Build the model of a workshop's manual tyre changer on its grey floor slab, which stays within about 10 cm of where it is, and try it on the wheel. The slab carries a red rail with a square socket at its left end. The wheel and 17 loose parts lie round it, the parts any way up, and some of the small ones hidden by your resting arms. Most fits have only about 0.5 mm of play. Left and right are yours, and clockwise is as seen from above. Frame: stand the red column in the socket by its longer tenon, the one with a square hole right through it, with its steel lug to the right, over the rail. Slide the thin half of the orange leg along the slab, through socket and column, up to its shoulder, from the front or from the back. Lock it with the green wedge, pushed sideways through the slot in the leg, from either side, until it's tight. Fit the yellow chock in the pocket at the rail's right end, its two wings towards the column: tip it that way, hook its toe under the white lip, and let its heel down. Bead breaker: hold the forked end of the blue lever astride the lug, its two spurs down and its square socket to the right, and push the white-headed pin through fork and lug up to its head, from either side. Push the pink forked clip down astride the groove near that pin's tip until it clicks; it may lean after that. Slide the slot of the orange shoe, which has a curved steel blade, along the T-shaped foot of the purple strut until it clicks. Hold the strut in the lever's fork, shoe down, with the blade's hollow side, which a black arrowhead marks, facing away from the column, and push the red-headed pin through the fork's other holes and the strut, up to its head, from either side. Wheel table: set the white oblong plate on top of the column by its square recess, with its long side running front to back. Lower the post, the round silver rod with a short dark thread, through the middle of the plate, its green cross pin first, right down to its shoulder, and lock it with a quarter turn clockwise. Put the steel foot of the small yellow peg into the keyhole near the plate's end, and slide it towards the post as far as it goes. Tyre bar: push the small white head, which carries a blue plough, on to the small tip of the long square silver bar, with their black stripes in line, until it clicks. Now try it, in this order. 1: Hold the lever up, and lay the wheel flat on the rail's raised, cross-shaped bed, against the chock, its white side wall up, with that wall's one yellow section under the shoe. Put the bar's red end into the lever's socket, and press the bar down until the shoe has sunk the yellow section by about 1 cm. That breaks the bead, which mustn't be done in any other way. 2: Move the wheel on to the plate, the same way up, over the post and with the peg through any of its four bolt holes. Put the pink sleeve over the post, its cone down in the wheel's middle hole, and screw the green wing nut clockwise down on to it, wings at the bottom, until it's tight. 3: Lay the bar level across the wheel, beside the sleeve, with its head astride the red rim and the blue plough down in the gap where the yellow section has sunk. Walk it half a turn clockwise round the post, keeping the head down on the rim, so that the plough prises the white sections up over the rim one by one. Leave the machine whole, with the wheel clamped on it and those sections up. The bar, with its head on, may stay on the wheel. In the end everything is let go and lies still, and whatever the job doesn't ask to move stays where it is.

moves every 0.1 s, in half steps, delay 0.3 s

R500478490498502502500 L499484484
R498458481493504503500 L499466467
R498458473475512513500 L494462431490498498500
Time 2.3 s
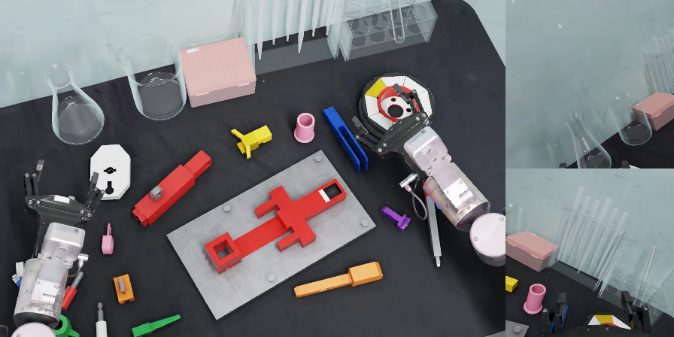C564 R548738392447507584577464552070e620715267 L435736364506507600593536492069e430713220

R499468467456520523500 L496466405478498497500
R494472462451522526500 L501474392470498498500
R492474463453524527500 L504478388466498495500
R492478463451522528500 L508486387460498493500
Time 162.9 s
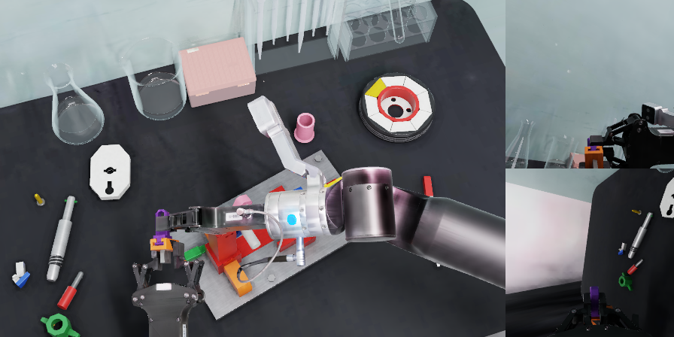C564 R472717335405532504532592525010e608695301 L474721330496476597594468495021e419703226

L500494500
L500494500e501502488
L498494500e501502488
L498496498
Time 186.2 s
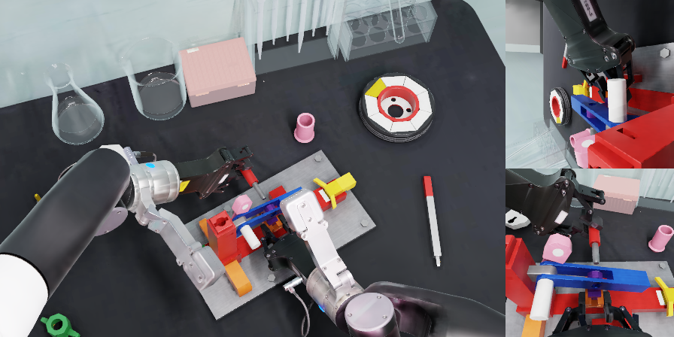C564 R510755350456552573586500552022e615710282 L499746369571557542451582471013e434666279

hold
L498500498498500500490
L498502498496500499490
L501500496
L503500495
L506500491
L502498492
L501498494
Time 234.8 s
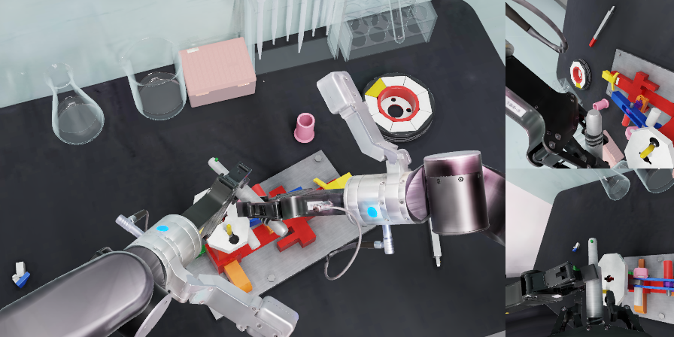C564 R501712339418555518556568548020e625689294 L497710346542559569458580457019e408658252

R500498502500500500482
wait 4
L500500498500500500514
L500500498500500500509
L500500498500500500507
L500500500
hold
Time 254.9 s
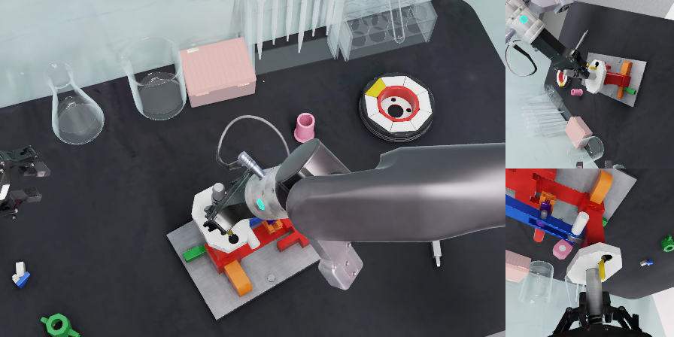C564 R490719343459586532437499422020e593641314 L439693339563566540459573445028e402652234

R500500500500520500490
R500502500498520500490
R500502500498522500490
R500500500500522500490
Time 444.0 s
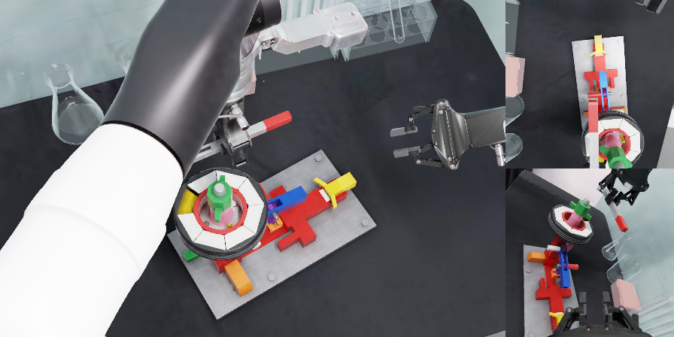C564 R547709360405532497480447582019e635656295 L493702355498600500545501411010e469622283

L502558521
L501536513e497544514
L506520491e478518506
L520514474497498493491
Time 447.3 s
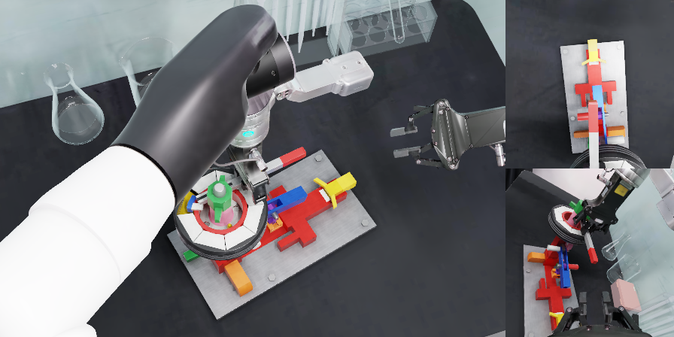C564 R547709360405532497480447582019e635656295 L499720352500600500546500411010e463632287

L500500500
hold
hold
hold
hold
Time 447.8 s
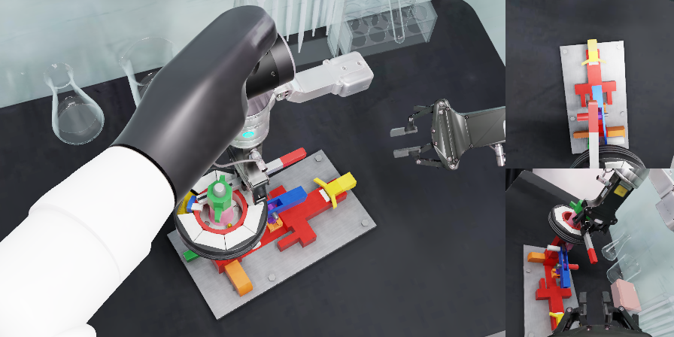C564 R547709360405532497480447582019e635656295 L499720352500600500546500411010e463632287

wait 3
L505500497500512498491
L508500493500524498491
L508500490498528498491
L507500487498528500491
L507500487500528500491
L507500487500528500491
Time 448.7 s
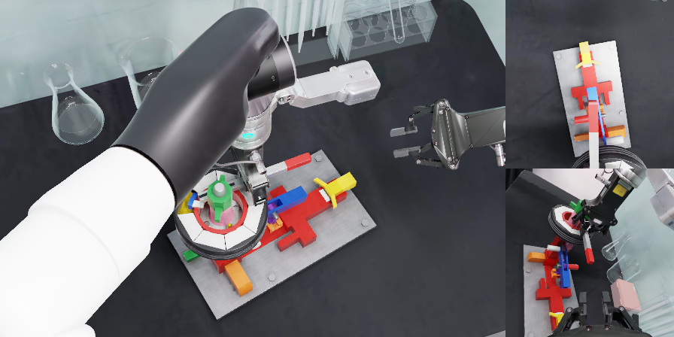C564 R547709360405532497480447582019e635656295 L500720352502600500533500406010e462631286

L505500487500528500491
L505500487500528500491
L505500487498528500491e488502499
L505500487498528500491e488502499
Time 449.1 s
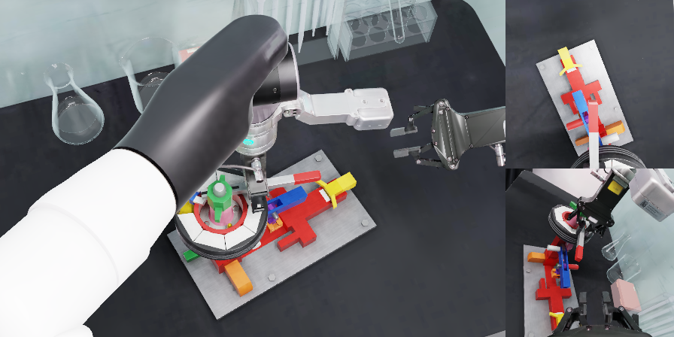C564 R547709360405532497480447582019e635656295 L502720349501600500513500401010e462630286

L506500491498514498491
L503500495
hold
hold
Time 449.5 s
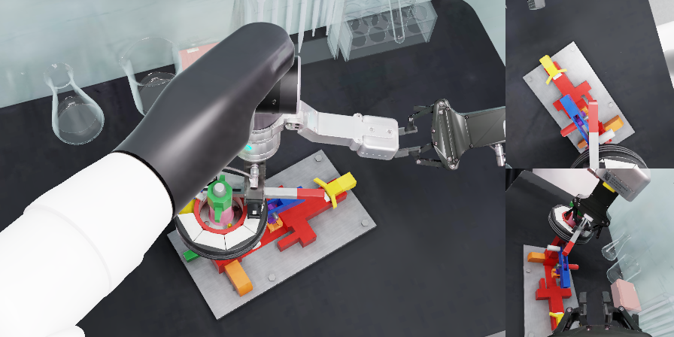C564 R547709360405532497480447582019e635656295 L502720347501600499496499400010e461630285

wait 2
L504500491500516500491
L505500485500534500491
L504500482500540500491
L500500482500538500491
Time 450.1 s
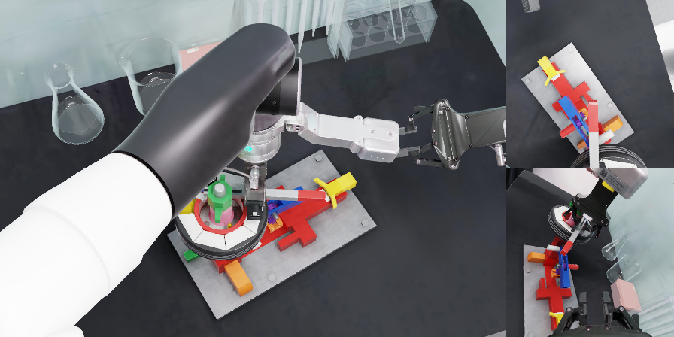C564 R547709360405532497480447582019e635656295 L503720347501600499491499400010e460629285

L498500481498538500491
L498500481498538500491
L496500483500538500491
L496500483500538500491
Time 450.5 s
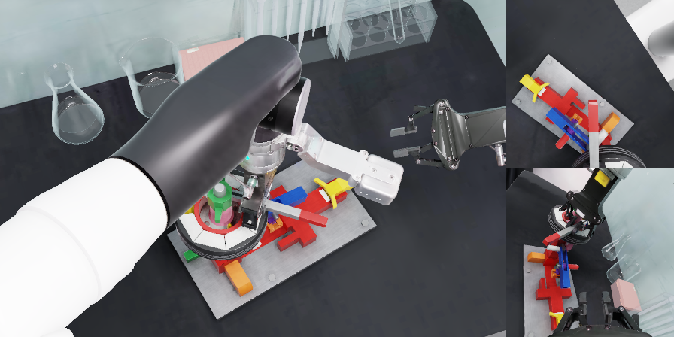C564 R547709360405532497480447582019e635656295 L504720343501600499462499407010e459627284

L495500485500538500491
L495500485500538500491
L493500484500538500491
L493500484500538500491
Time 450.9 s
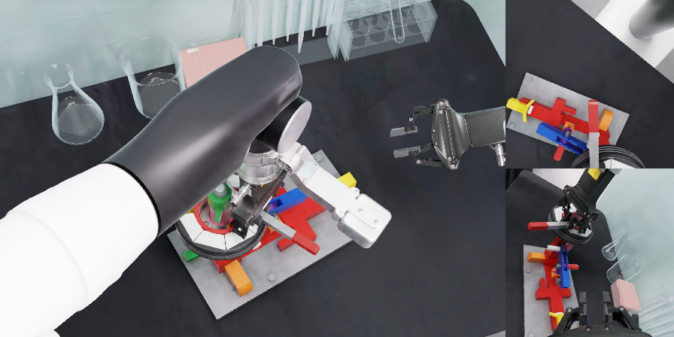C564 R547709360405532497480447582019e635656295 L503720339501600498438499422010e457626283

L491500486500538500491
L489500485500538498491
L488500487500538498491
L488500487500538500491
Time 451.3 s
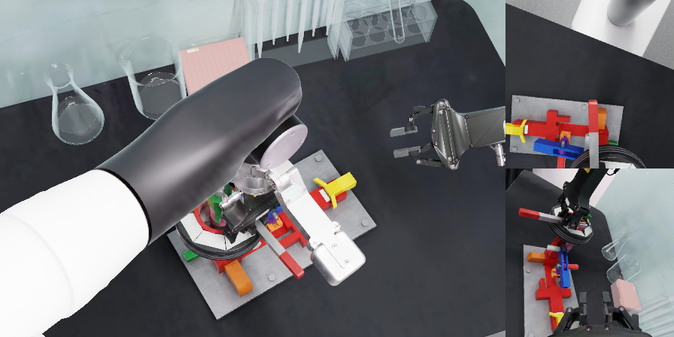C564 R547709360405532497480447582019e635656295 L502720336500600498418498443010e454624282

L488500487500538500491
L486500487498538500491
L486500487498538500491
L486500489500538500491e489494494
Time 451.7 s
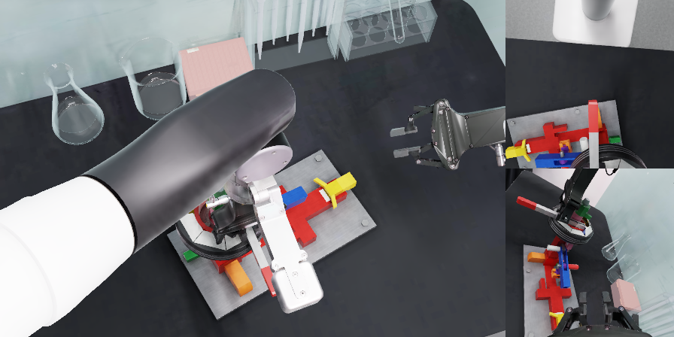C564 R547709360405532497480447582019e635656295 L499720333500600498405499469010e452624281

L486500491500538500491
L484500490498538500491
L483500492498536498491
L485500495498536498491
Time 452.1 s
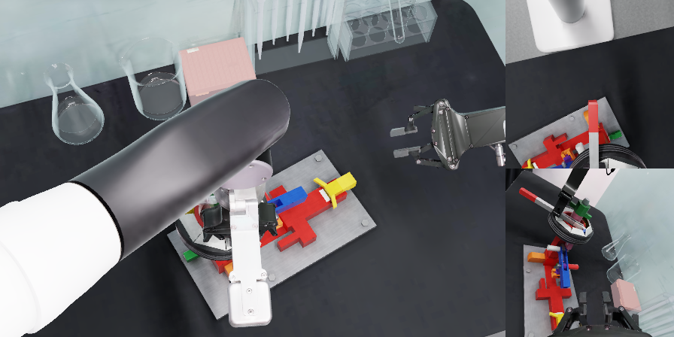C564 R547709360405532497480447582019e635656295 L496720331498600498400498497010e449623279

L485500495498538498491
L487500495498538498491
L486500497498538498491
L486500499500538498491
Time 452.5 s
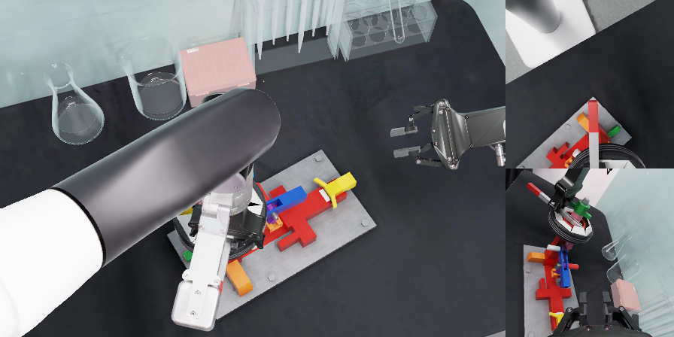C564 R547709360405532497480447582019e635656295 L492720330498600498403499525010e445626279

L486502499498536498491
L486502499498536498491
L477498501499540504491e535442489
L477498501499544504491e520466492
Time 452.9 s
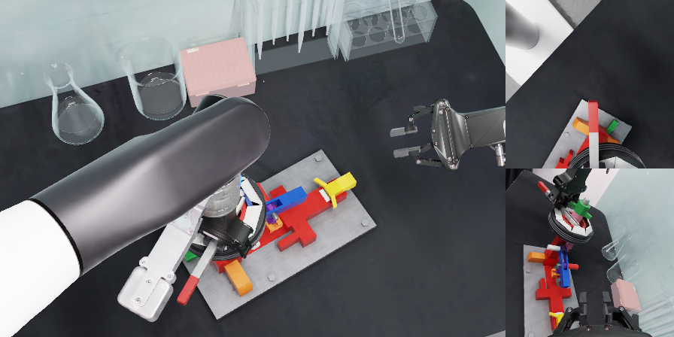C564 R547709360405532497480447582019e635656295 L490720330498600498412499548010e441629278

L477498503497546503491
L479500504498542502491
L483502504498540500491
L486500507498538498491e528462492
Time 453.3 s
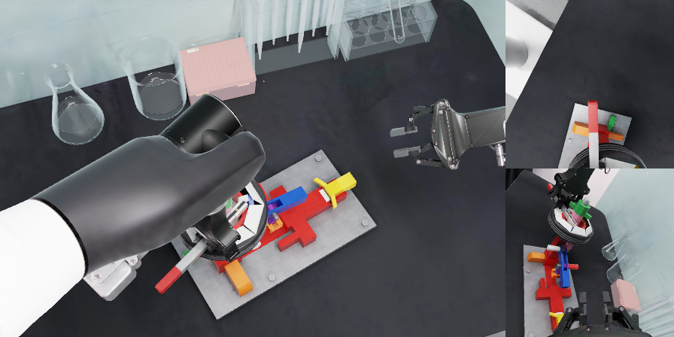C564 R547709360405532497480447582019e635656295 L486720331497600499432499573010e444623277

L486500507500534500491e532460493
L483498511501532504491
L488498508500524502491
L490500510500524502491
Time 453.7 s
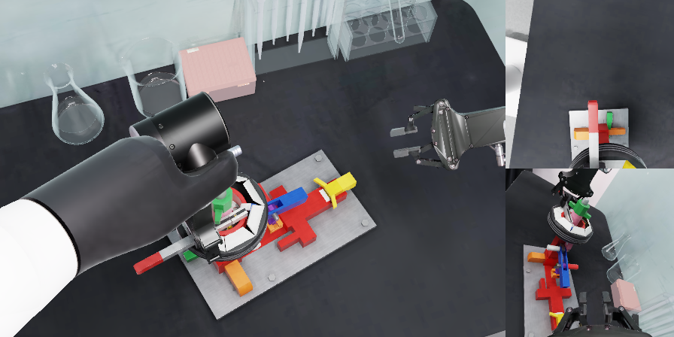C564 R547709360405532497480447582019e635656295 L483720332498600499452500588010e444621276

L487500512500528500491e489512502
L490500508500522500491e481518502
L499500504498508498491
hold
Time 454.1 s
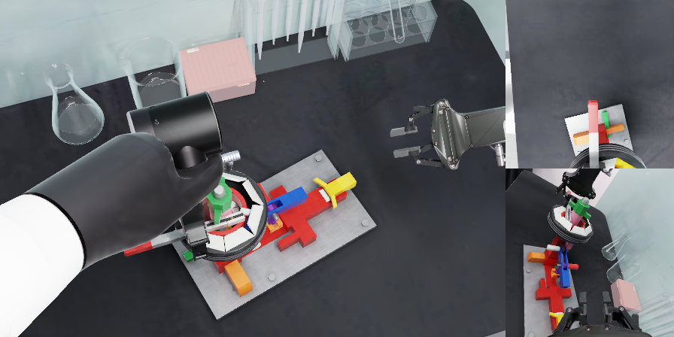C564 R547709360405532497480447582019e635656295 L481720334496600499475500597010e447619276

hold
hold
hold
hold
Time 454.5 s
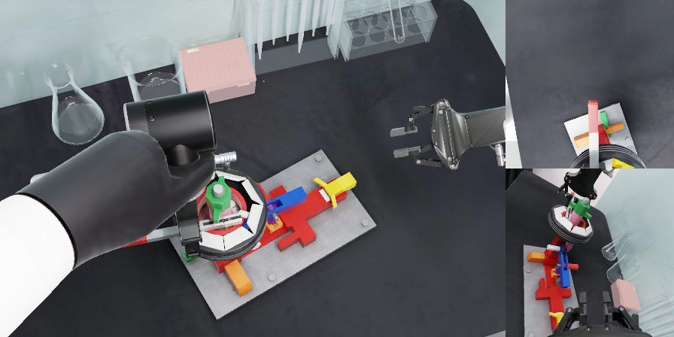C564 R547709360405532497480447582019e635656295 L480720335497600499478500598010e445620276

hold
hold
L500500500500500500514
L500500500500500500508
L500500500500500500505
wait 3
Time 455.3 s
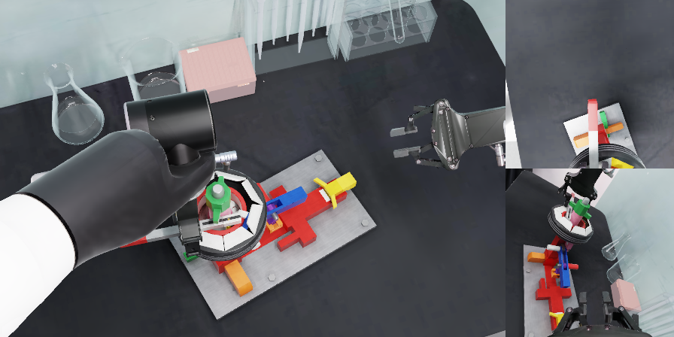C564 R547709360405532497480447582019e635656295 L480720335497600499478500598018e445620276

L500492500
L500482500
L499472504
L499466504e490496492
L501466504e490496492
L502468500
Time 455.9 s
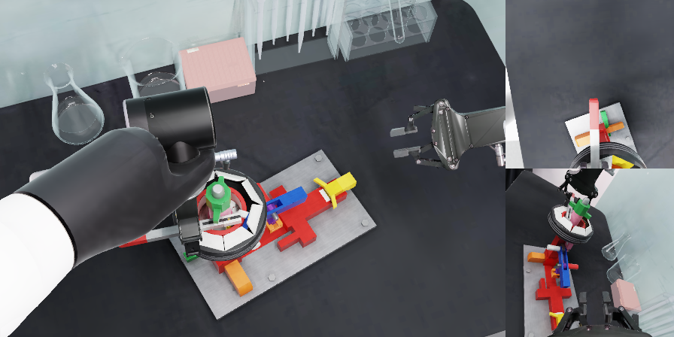C564 R547709360405532497480447582019e635656295 L480717335497600498478501598018e445619275

L498452502
L497434503
L499428506
L501430504
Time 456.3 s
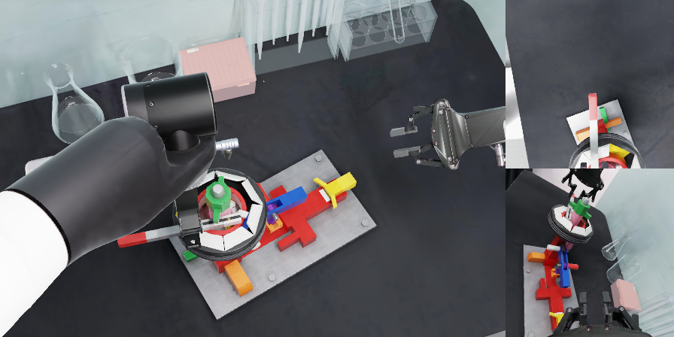C564 R547709360405532497480447582019e635656295 L481712334497600498479501598018e445617274

L499458504
L499484506
hold
hold
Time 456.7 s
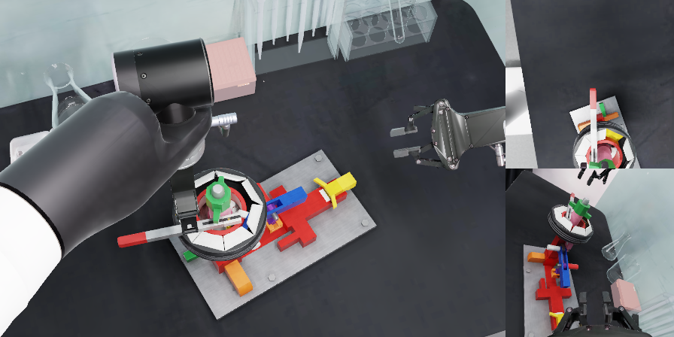C564 R547709360405532497480447582019e635656295 L481698335497600499479501598018e446612271

hold
hold
hold
hold
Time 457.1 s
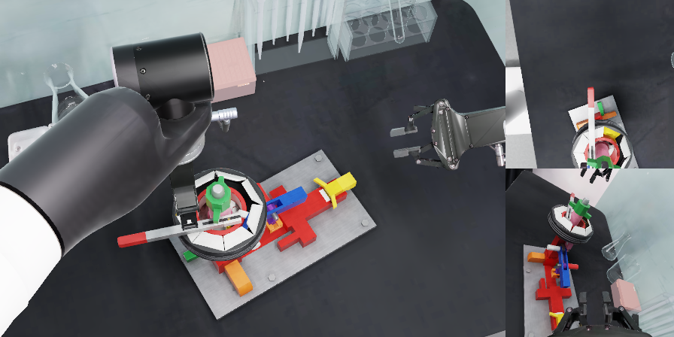C564 R547709360405532497480447582019e635656295 L481698335497600499479501598018e446611270

hold
hold
hold
hold
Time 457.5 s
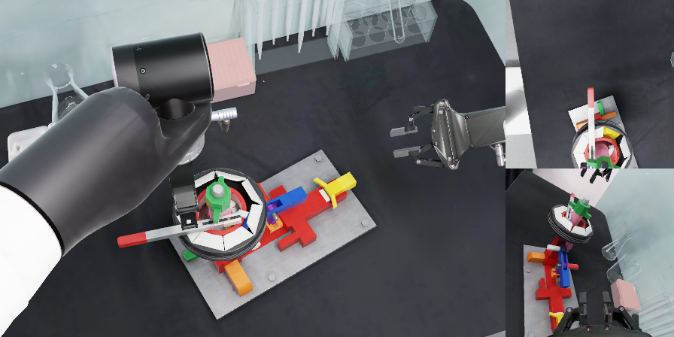C564 R547709360405532497480447582019e635656295 L481698335497600499479501598018e446611270

hold
hold
hold
hold
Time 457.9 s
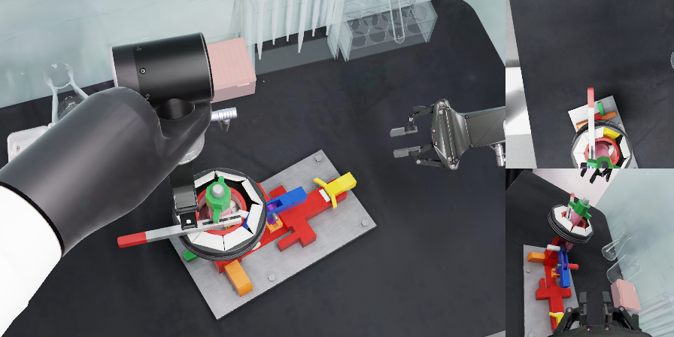C564 R547709360405532497480447582019e635656295 L481698335497600499479501598018e446611270

done
